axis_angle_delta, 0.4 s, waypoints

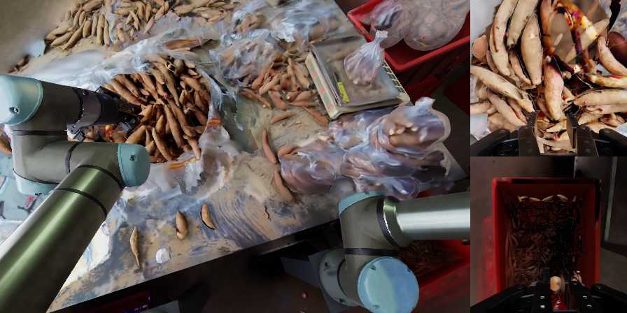R -43 -804 680, 0 1 -100, 100 8 0, 15. L 598 180 1010, 45 -29 -84, 86 39 33, 38. Camera 161 -3 1536, 38 -10 -92, -28 -96 -1

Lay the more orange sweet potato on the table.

right position: -0.1 -0.1 -0.6; rotation: -0.88 -0.31 -0.36 0.1; gripper: 0.0
left position: 0.8 0.0 -0.5; rotation: 0.44 -0.53 -0.72 0.5; gripper: 3.7
